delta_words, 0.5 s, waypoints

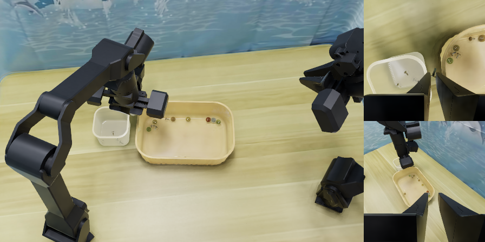R 215 561 386, -65 61 46, 57 -1 82, 13. L -134 844 480, -1 100 7, 98 3 -22, 5. Camera 935, -1 88 47, 100 1 0

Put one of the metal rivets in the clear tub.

R left 4 down 3 away 2 tipnear 1 ccw 1 tipright 1 open 2 L left 25 down 5 tipaway 0 close 5
